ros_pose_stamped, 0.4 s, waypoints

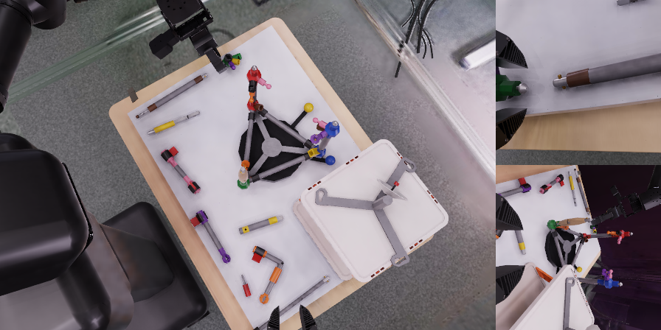R 297 -303 272, 44 77 -46, 87 -49 0, 39. L 506 345 22, 22 -29 -93, 14 96 -26, 46. Camera 270 -193 1102, 13 21 -97, 85 -53 0
right_pose: {position: {x: 0.2969, y: -0.3028, z: 0.2720}, orientation: {x: -0.738, y: -0.431, z: -0.449, w: 0.260}}
right_gripper: {position: 0.0394}
left_pose: {position: {x: 0.5059, y: 0.3449, z: 0.0221}, orientation: {x: 0.054, y: 0.982, z: -0.139, w: 0.120}}
left_gripper: {position: 0.0464}

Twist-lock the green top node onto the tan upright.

right_pose: {position: {x: 0.2970, y: -0.3027, z: 0.2721}, orientation: {x: -0.738, y: -0.431, z: -0.450, w: 0.260}}
right_gripper: {position: 0.0400}
left_pose: {position: {x: 0.5058, y: 0.3440, z: 0.0186}, orientation: {x: 0.056, y: 0.982, z: -0.136, w: 0.123}}
left_gripper: {position: 0.0000}
